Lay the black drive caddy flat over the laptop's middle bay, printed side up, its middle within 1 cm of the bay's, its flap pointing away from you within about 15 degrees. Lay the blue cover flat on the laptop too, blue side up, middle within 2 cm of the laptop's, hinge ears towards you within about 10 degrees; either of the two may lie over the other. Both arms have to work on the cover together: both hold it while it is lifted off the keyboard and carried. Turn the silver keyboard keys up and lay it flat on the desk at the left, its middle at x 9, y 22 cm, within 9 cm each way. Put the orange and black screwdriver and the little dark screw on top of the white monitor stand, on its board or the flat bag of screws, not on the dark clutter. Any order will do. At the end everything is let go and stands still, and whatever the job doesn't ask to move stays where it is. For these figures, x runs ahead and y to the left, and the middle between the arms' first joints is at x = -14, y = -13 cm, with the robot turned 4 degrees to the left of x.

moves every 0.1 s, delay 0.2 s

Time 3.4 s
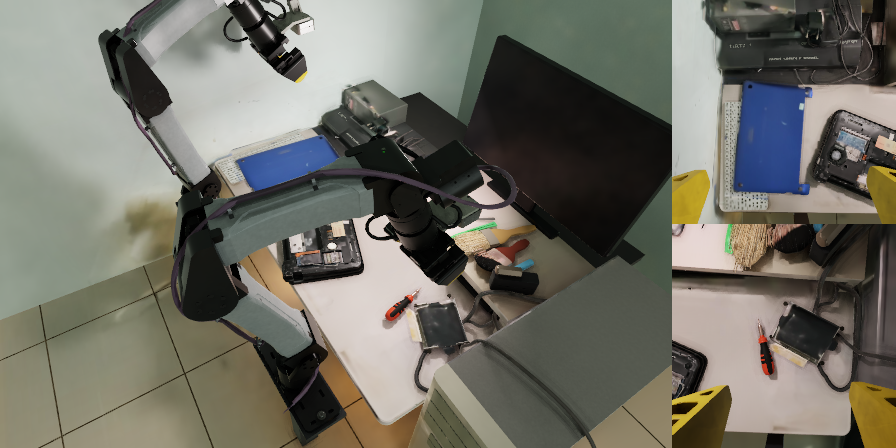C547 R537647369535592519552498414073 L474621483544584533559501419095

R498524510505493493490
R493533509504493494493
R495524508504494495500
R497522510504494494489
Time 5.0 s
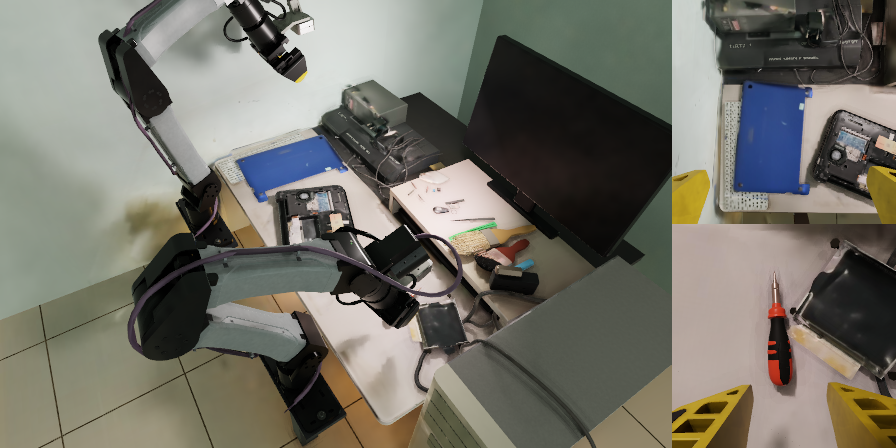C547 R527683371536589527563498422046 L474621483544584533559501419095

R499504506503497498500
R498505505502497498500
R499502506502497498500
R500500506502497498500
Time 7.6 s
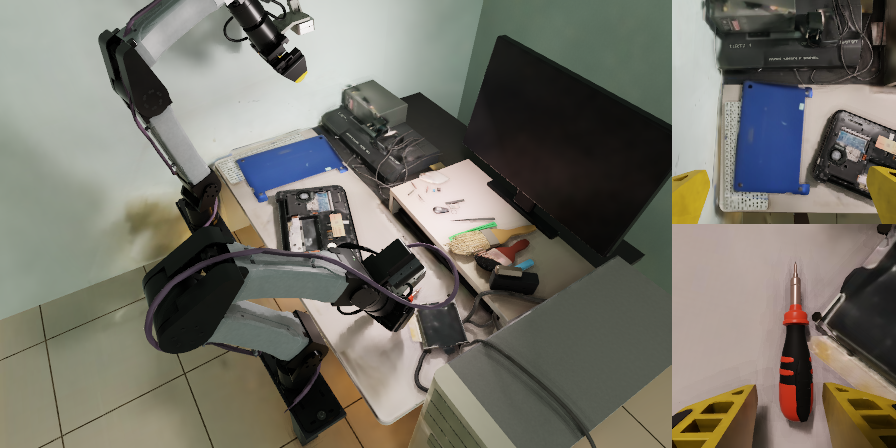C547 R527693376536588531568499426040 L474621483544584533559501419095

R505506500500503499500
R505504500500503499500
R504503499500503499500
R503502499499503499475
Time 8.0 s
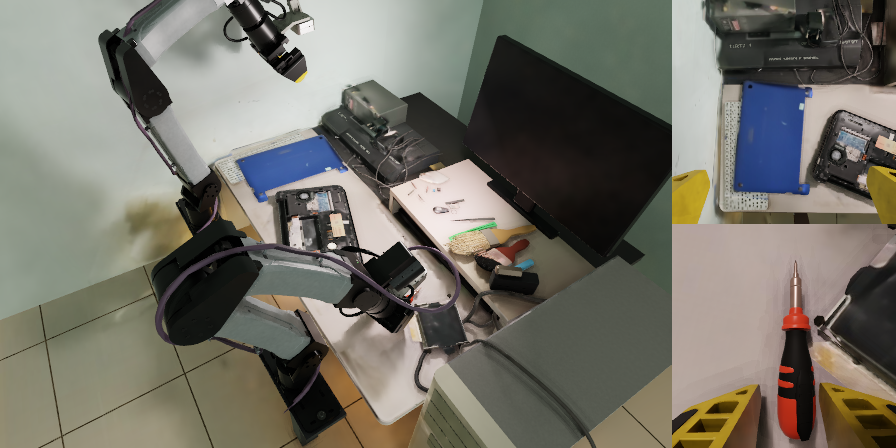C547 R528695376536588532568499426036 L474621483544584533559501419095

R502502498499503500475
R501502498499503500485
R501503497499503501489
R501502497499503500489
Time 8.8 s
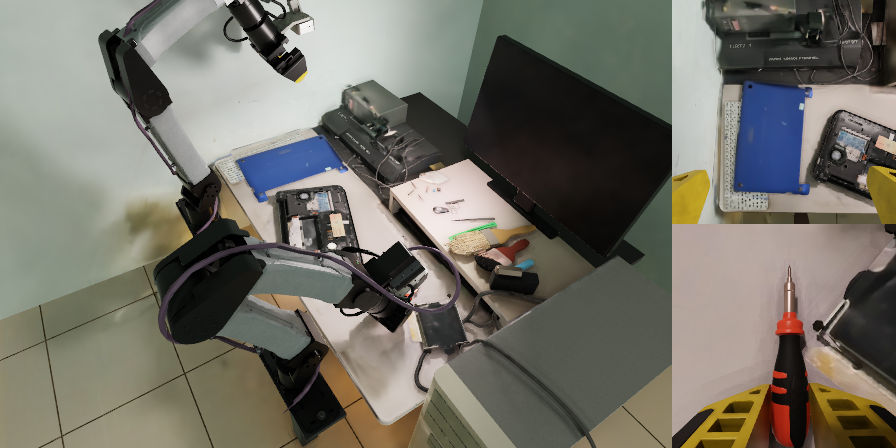C547 R528696377537587532567499425022 L474621483544584533559501419095

R500502498
R500502498
R500502498
R500502498
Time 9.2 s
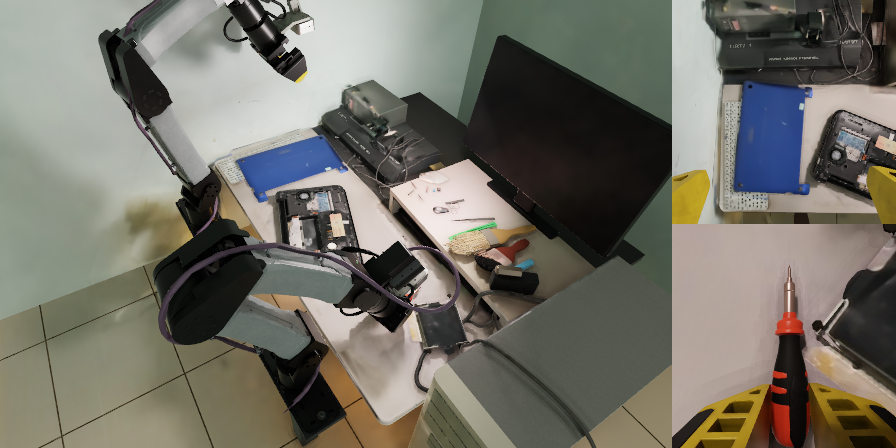C547 R528696377537587532566499425022 L474621483544584533559501419095

R500502498
R500502498
R500502498
R500502498
R500502497
R500502498
R500502498
R500502498
R500496498
R499490498
R497475500
R496459504
R499441520
R501433532
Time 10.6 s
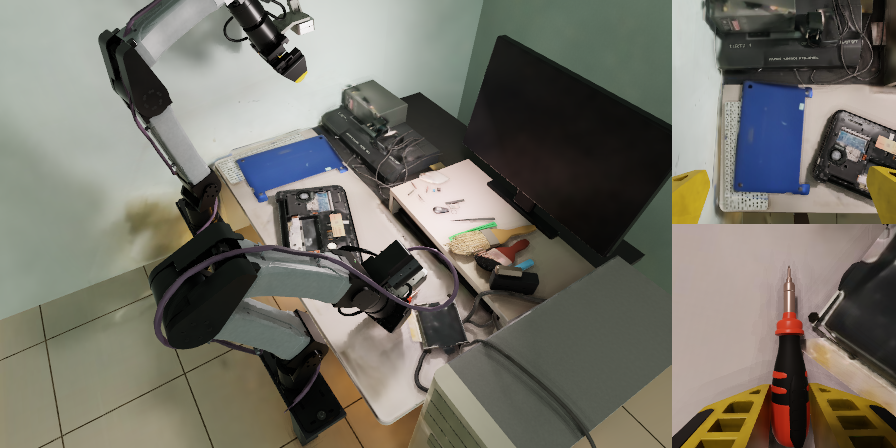C547 R528694376538588529565497424022 L474621483544584533559501419095

R503440543
R507450546499503504490
R513468541499507504490
R519479537499509502490
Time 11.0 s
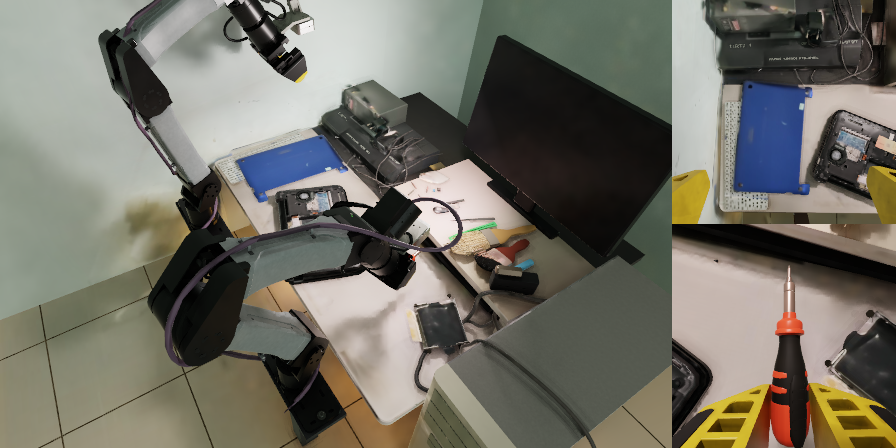C547 R529675389539586533569497427022 L474621483544584533559501419095

R521485534500509501490
R518486525501507500490
R521485528502506498490
R523485532503506498490
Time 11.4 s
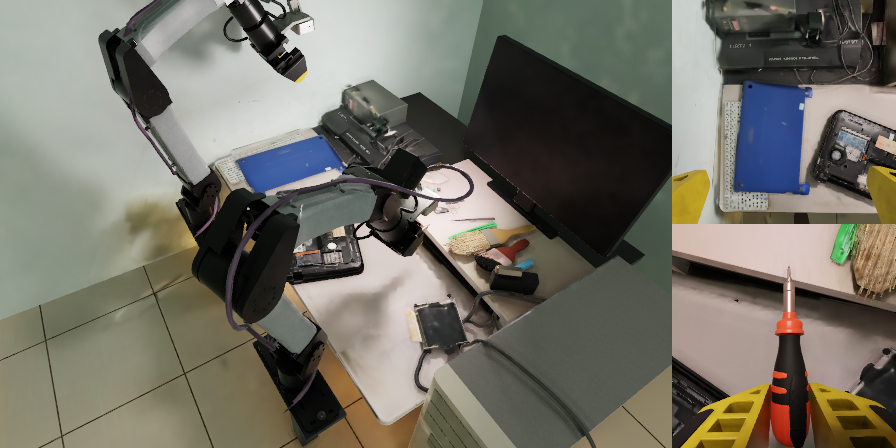C547 R534671401537589528565497424022 L474621483544584533559501419095

R528486541503505497490
R523486534504504497490
R524485534504504497490
R525484536504505497490
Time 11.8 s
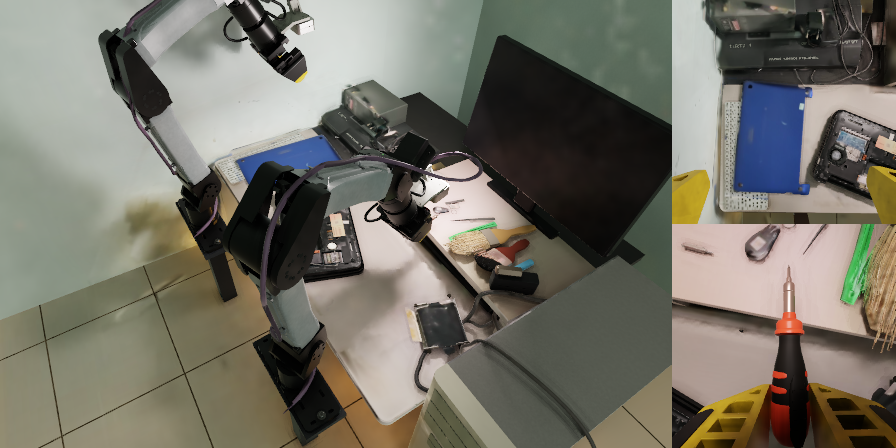C547 R540672410537590524561496421022 L474621483544584533559501419095

R529485543503505497490
R522488533503504498490
R521490531502504498490
R523489531502504498490
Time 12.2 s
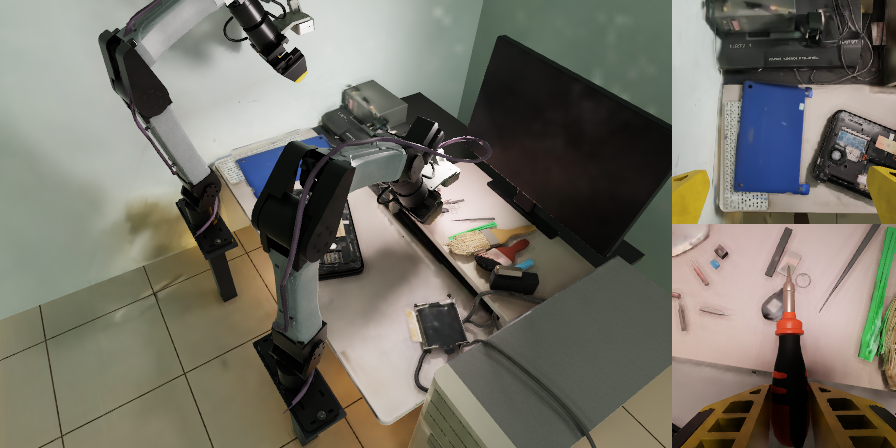C547 R547671421539589524557497418022 L474621483544584533559501419095

R528489539502504498490
R522491530501503499490
R522493527
R523494526
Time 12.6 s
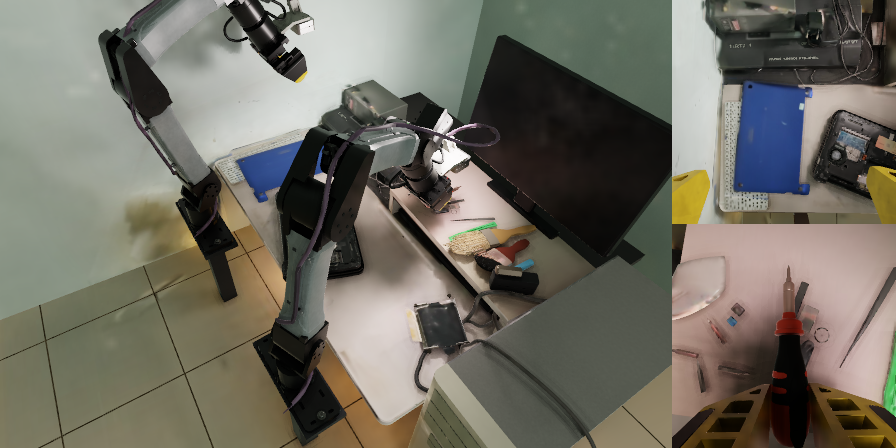C547 R555671432541588524554498416022 L474621483544584533559501419095

R528494531
R523495524
R519500518
R517502514
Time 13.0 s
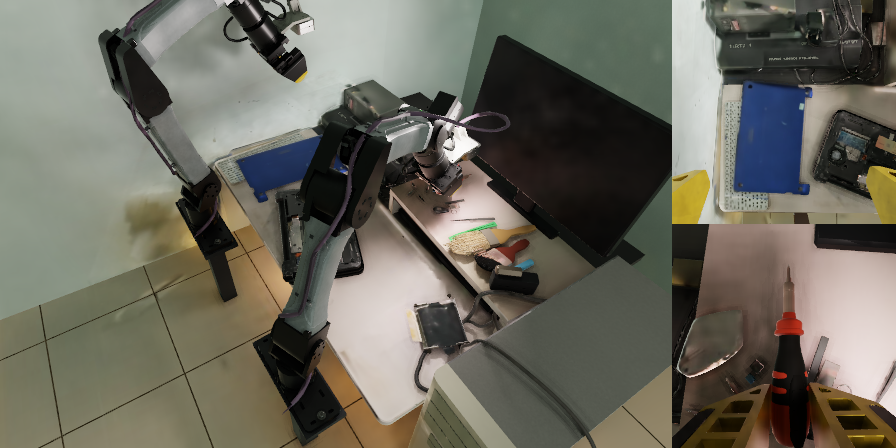C547 R562671442542587524553498415022 L474621483544584533559501419095

R517503514
R516503513
R511504506
R508504502
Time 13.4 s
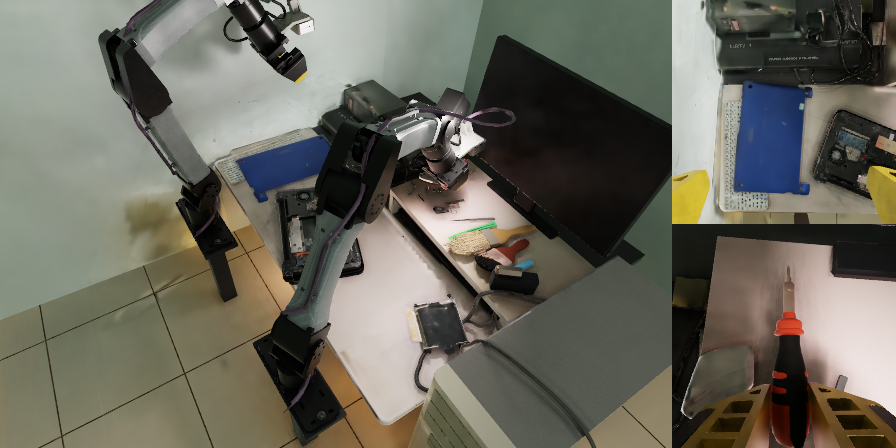C547 R566673448542588524553498415022 L474621483544584533559501419095

R506504500
R506505500
R505507500
R505509499
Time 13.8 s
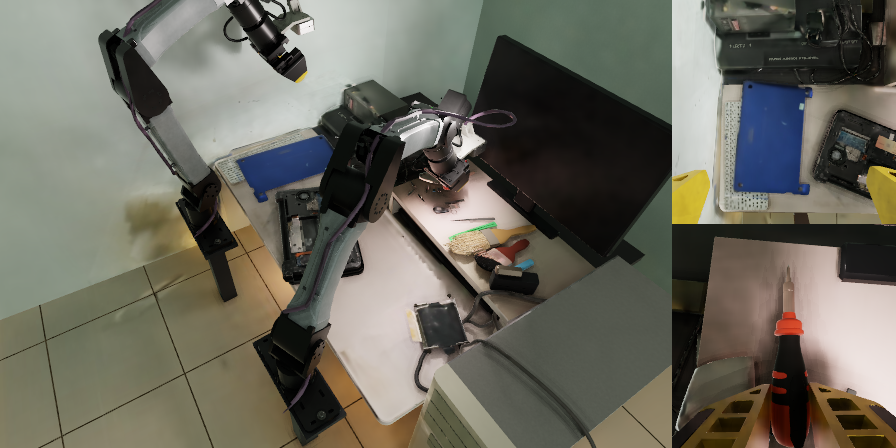C547 R567675449541588523553498415022 L474621483544584533559501419095

R505509499
R505508499
R505506499
R505504499
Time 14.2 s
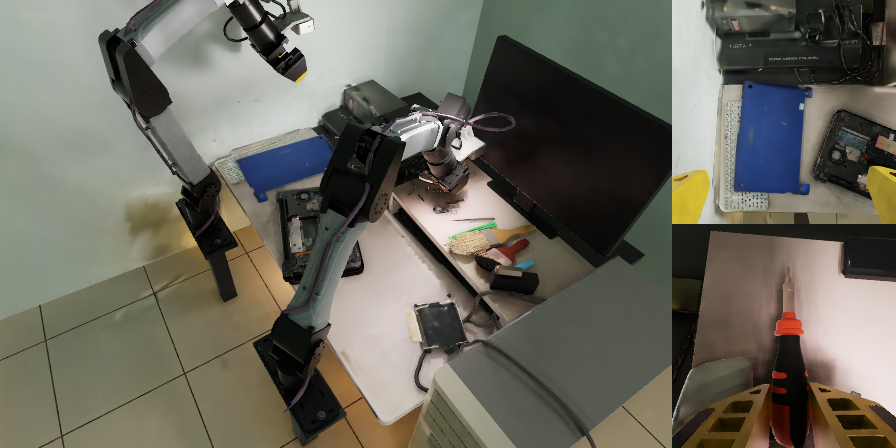C547 R567677449541588523553498415022 L474621483544584533559501419095

R505504499
R505504499
R504503499
R503503499
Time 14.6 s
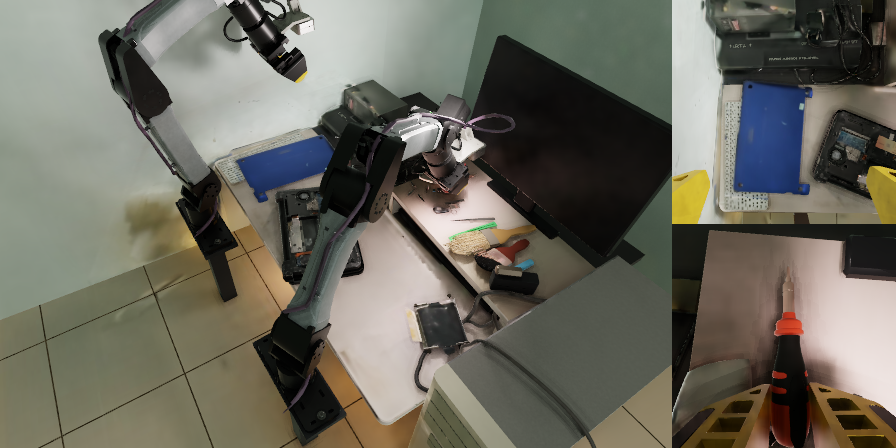C547 R568677449542588524553498415022 L474621483544584533559501419095

R503504499
R503503499
R502503499
R502503499
R502503499
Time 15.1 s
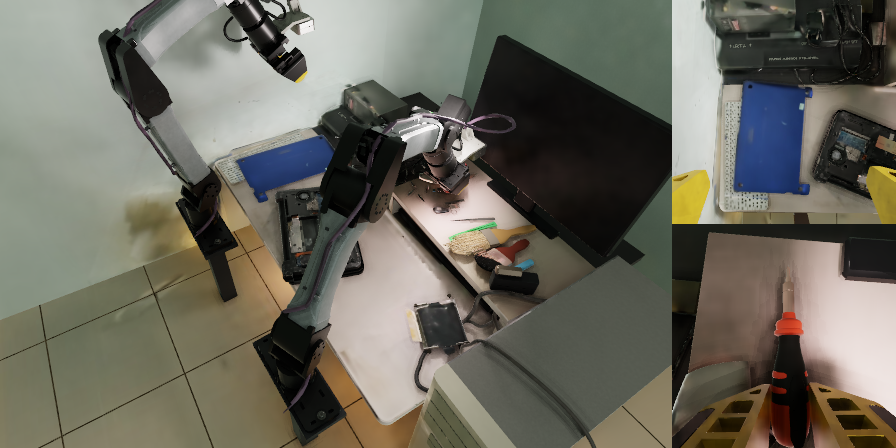C547 R568677449542588524553498415022 L474621483544584533559501419095

R502503499
R501503499
R500503499
R500503499
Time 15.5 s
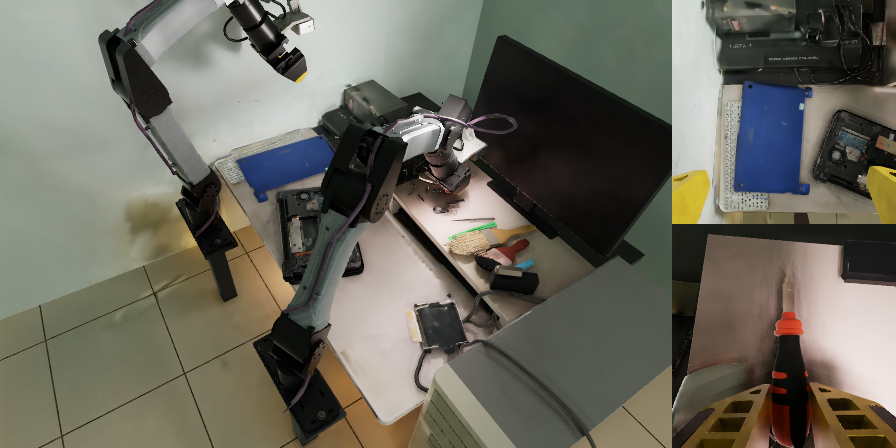C547 R569677449542588524553498415022 L474621483544584533559501419095

R500503499
R500503499
R500503499
R499503499
R499503499
R499502499499501500514
R499501499499501500510
R499500499500500500507
R500500500500500500500
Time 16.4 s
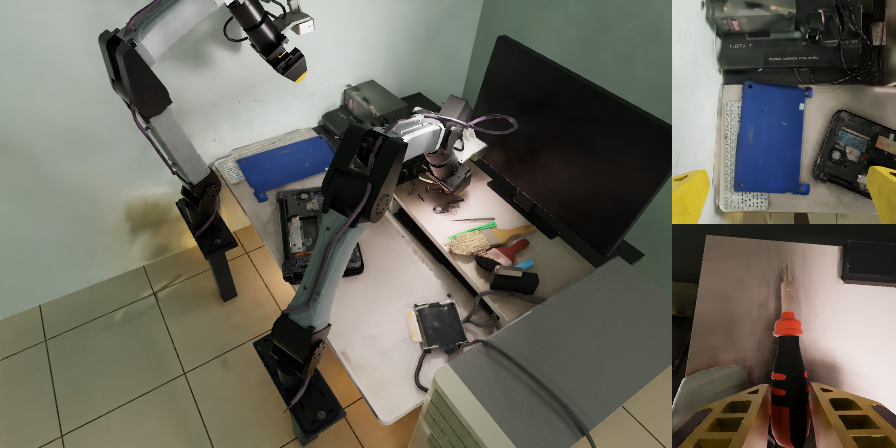C547 R569678449542588524553498415028 L474621483544584533559501419095

R500500500
hold
R497500499
R495500499
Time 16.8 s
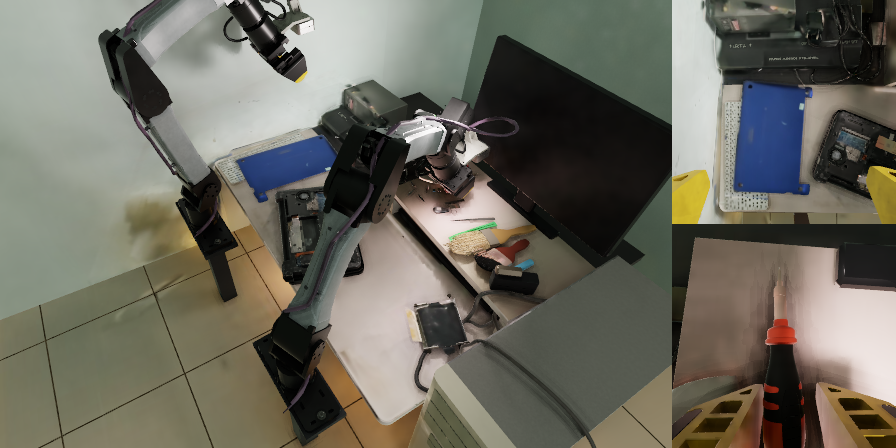C547 R571679449543587524552497415032 L474621483544584533559501419095

R495500499
R495500499
R495499499
R495498499
R494495499
R493492498
R491485497
R490477496
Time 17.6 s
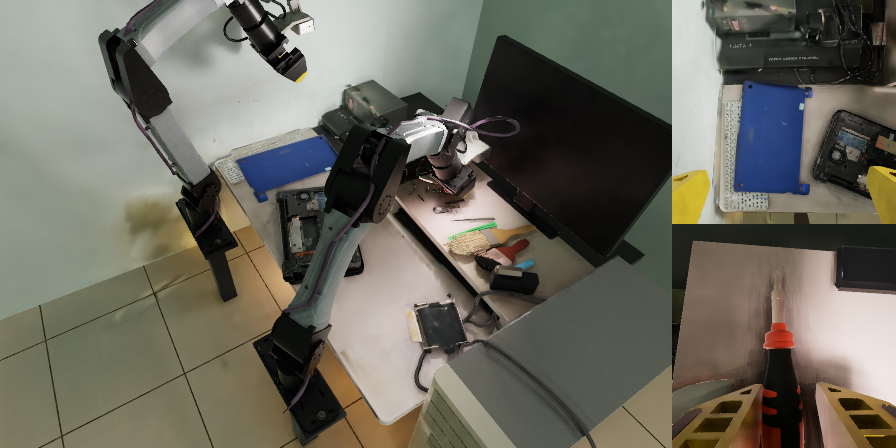C547 R571679449543587523552497415032 L474621483544584533559502419095

R480471490
R470464485
R464460483503500499500
R459461482503502500500
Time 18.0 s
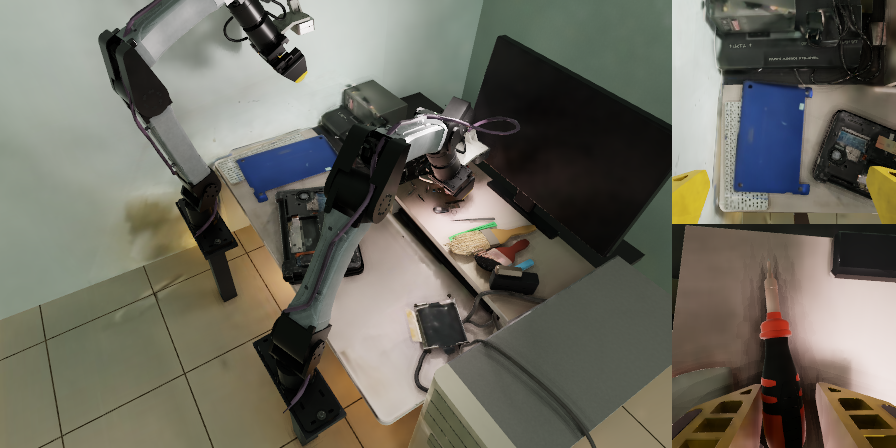C547 R569679447541589520552495415032 L474621483544584533559502419095

R461464483504505500500
R460469482504507502500
R459474480503508503493
R459475479503509503493
